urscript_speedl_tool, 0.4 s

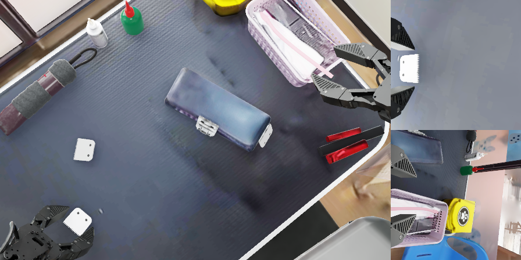R 236 781 268, -61 59 53, 64 -3 76, 61. L -239 938 -8, 28 90 34, -78 0 63, 59. Camera 960, 0 98 19, 100 0 0

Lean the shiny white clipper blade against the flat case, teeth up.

speedl(in_tool([0.000, 0.000, 0.000, 0.00, 0.00, 0.00]), a=5) # right
rq_move(109) # right
speedl(in_tool([0.003, 0.001, 0.010, 0.01, 0.00, 0.00]), a=5) # left
rq_move(177) # left
